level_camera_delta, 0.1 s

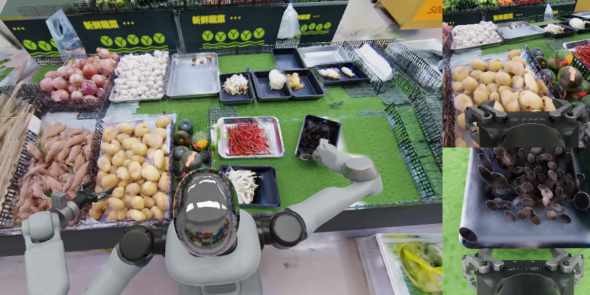R 535 1272 681, 8 94 34, 96 1 -27, 102. L -527 952 405, 23 58 78, 96 -1 -28, 102. Camera 1237, -1 85 53, 100 1 0

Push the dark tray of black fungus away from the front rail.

R509491534502502498500
